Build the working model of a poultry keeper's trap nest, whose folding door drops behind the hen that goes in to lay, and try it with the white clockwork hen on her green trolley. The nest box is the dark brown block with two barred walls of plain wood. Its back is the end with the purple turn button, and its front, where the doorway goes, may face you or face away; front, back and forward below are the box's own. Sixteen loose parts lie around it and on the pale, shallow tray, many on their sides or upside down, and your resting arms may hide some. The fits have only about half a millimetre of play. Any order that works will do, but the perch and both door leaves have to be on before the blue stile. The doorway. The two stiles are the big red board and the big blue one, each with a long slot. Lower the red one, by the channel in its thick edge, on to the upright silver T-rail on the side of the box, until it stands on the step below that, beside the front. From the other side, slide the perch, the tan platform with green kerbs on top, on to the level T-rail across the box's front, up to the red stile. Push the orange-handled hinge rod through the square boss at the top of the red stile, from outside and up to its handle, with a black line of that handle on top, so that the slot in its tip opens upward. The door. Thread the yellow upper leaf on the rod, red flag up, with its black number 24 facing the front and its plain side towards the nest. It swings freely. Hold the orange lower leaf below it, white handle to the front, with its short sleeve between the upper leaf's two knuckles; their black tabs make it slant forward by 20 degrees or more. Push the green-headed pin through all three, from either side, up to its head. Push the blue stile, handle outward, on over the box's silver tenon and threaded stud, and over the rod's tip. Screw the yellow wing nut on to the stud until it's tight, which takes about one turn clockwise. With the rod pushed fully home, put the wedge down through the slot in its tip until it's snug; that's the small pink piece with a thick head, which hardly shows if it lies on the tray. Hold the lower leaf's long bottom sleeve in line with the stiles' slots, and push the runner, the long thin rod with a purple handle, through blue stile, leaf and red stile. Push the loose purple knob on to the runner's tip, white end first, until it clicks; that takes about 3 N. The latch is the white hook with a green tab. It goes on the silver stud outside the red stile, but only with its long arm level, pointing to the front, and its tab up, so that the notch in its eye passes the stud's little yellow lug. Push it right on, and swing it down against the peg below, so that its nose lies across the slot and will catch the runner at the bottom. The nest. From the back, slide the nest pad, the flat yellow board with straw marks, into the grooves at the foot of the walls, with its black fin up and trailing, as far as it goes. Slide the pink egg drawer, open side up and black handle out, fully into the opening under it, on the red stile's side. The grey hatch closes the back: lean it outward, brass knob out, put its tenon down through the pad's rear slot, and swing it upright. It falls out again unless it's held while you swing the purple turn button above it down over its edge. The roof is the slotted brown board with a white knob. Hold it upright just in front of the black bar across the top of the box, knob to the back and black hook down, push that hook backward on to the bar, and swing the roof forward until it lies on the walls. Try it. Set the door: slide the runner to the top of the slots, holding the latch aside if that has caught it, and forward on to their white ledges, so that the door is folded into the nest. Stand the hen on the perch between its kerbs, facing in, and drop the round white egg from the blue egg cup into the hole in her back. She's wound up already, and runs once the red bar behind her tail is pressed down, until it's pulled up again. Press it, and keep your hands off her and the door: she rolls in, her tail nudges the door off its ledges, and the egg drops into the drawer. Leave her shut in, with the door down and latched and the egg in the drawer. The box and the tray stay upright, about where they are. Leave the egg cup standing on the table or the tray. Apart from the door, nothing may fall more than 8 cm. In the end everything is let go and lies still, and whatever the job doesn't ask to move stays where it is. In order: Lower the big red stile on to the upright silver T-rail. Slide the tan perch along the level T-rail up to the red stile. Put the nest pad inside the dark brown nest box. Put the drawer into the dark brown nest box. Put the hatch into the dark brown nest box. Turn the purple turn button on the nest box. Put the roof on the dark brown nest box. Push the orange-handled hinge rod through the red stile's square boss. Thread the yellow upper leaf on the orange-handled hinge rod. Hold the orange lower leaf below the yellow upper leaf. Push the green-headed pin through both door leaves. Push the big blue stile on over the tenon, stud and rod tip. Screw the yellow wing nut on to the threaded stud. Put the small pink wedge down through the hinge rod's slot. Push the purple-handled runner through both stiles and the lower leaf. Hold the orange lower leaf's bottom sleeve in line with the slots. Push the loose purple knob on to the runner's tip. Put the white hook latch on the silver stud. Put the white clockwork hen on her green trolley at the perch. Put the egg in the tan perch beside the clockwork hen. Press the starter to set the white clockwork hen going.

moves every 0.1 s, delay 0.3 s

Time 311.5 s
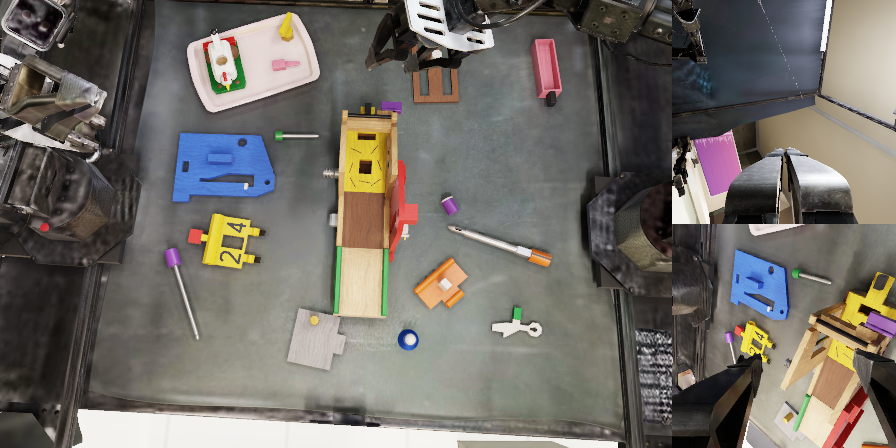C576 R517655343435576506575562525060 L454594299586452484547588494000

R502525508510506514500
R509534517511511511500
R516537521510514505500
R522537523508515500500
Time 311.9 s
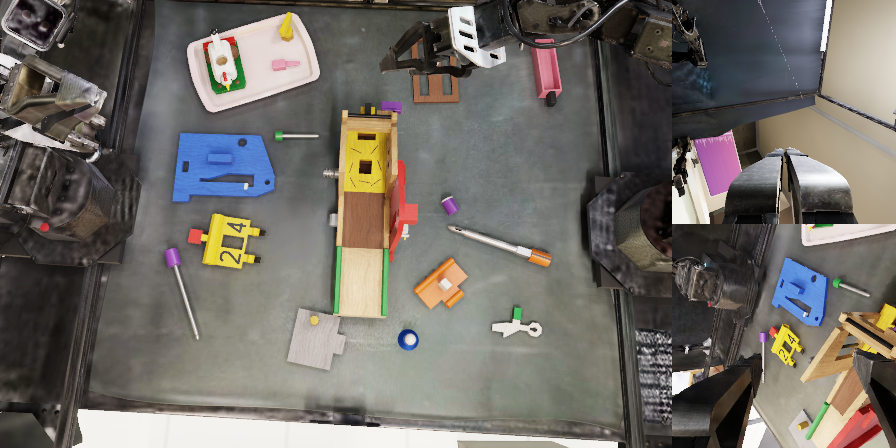C576 R518655340420558513559574534060 L454594299586452484547588494000

R522534520507513498500
R525534519507512495500
R528534518506512493500
R530534517506512492500
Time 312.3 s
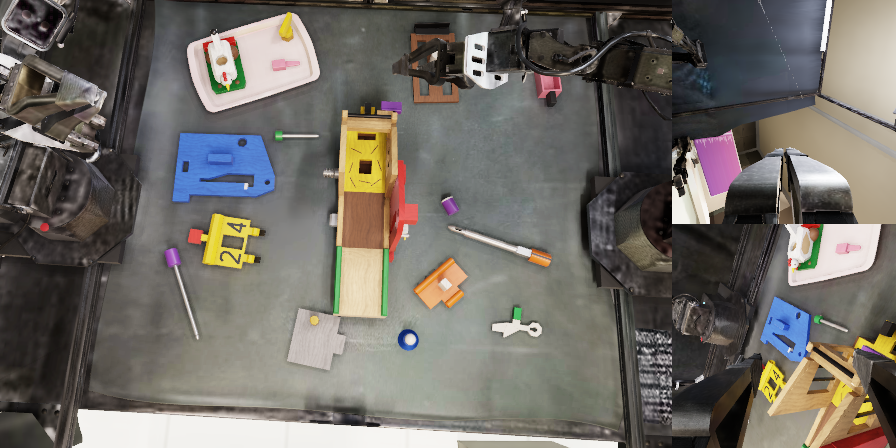C576 R525665347420551532560573534060 L454594299586452484547588494000

R532534515506511490500
R533533514505511488500
R534533512504511488500
R535534509502511488500
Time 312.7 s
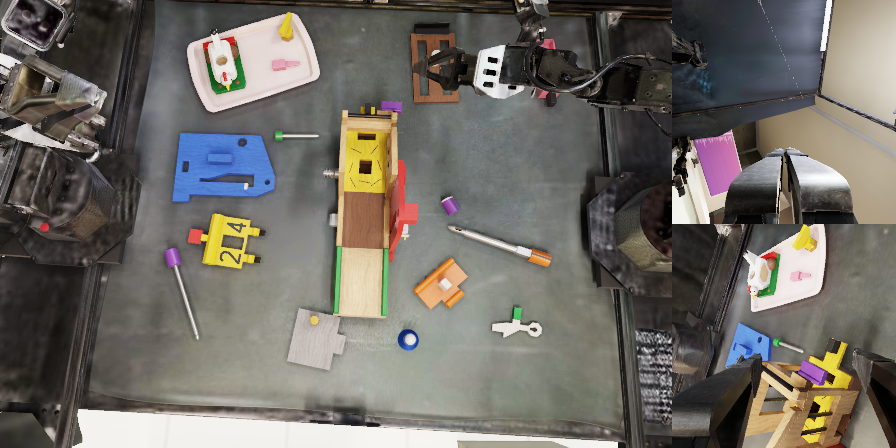C576 R535674352429553546569565532060 L454594299586452484547588494000

R536532508503510487500
R536531507503509486500
R538530506502508486500
R539530504502508485500
